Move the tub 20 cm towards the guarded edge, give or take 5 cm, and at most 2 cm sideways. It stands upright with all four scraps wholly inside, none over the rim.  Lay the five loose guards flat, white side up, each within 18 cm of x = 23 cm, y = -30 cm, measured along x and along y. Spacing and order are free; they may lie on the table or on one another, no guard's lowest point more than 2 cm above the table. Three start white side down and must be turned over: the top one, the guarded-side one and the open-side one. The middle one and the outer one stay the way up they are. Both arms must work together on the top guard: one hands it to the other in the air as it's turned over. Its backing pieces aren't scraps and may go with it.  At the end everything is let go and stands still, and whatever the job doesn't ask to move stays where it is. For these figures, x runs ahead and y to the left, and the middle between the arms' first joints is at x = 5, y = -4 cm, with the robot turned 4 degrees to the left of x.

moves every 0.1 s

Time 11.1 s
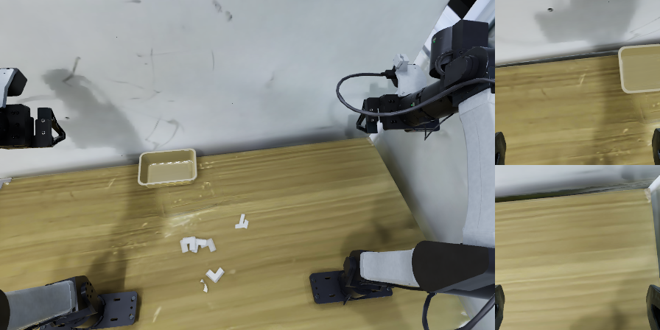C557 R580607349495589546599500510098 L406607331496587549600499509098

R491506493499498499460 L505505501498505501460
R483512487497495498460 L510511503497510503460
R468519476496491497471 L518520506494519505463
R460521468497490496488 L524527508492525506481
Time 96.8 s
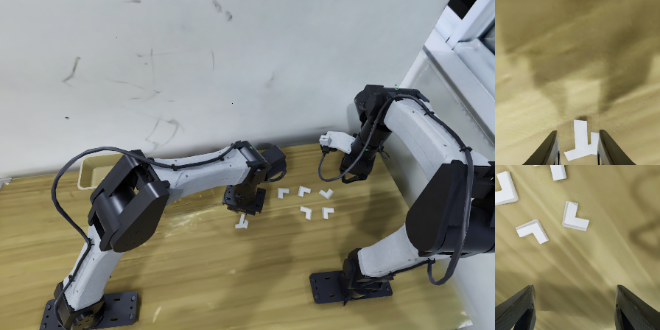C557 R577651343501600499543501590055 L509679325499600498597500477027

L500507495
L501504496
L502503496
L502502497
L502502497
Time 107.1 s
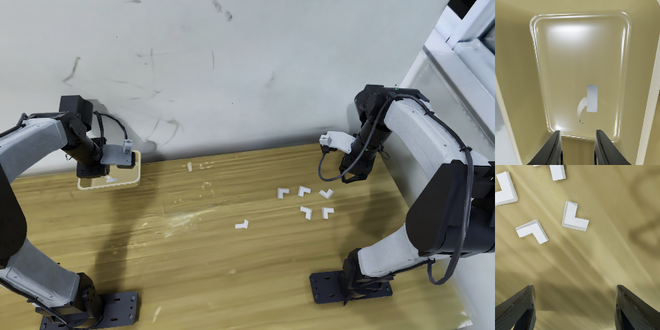C557 R577651343501600499544501590055 L412665351494597524517524405023

L557479487500480497500
L573500477496474495500
L573508473494468494500
L570509472494464495500
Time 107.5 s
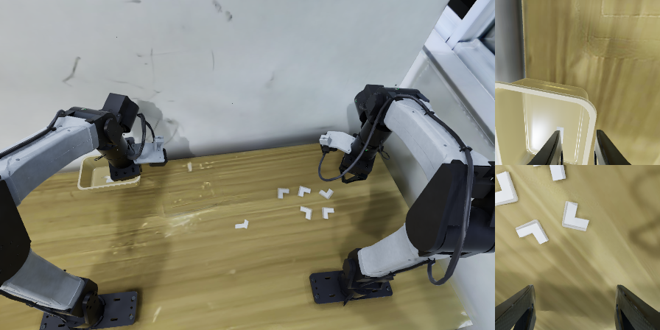C557 R577651343501600499544501590055 L436661344494598519533520408023

L569509472494462495500
L570510475495461495500
L571514476495460495500
L571518474493460496500
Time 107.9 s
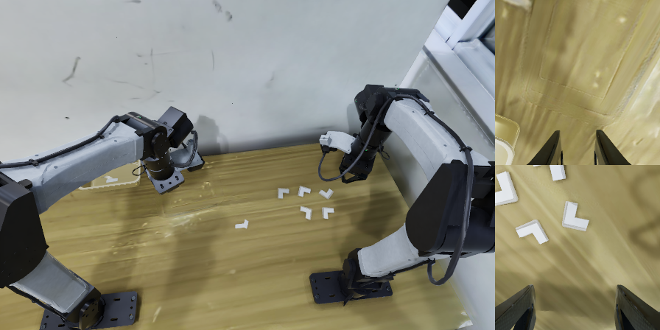C557 R577651343501600499544501590055 L461661335494599513560514421023

L572519474493461496500
L573519474493461496500
L574520472493462496500
L574521470492462496500
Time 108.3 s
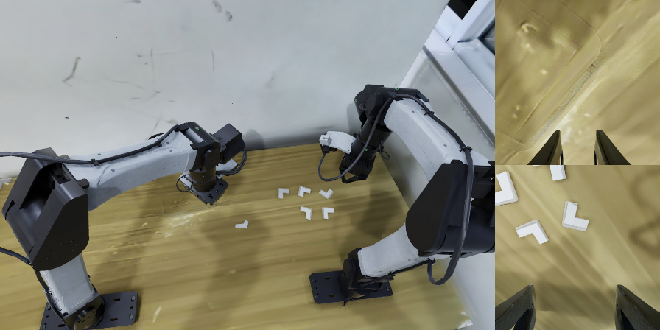C557 R577651343501600499544501590055 L486664328495600508582508443023

L574522469491462496500
L565527472492468497500
L556531474493475498500
L533538481494483501500
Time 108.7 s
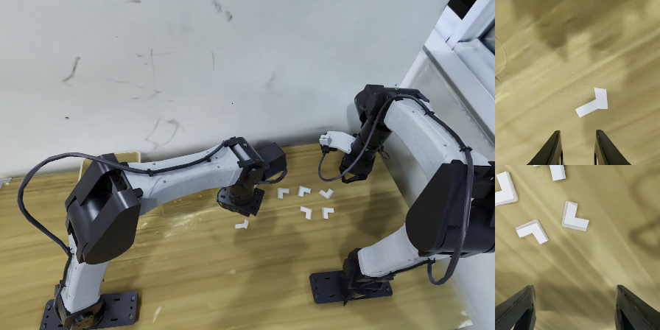C557 R577651343501600499544501590055 L507669320499600502594501466023

L516542488495489502500
L505538493496493503500
L498534493496496504500
L493530490496498505500
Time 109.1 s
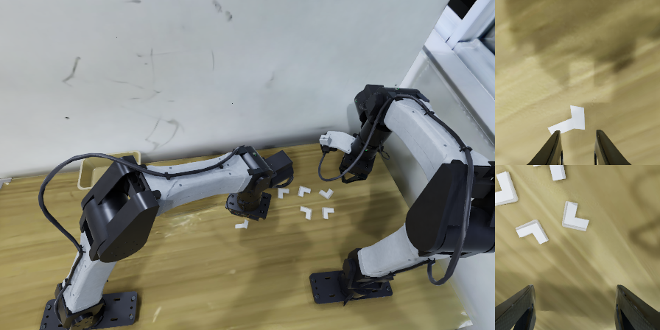C557 R577651343501600499544501590055 L512674320502600503596499473023

L493526490496499505500
L493523490496499505500
L494522491496499505500
L494521491496500505500
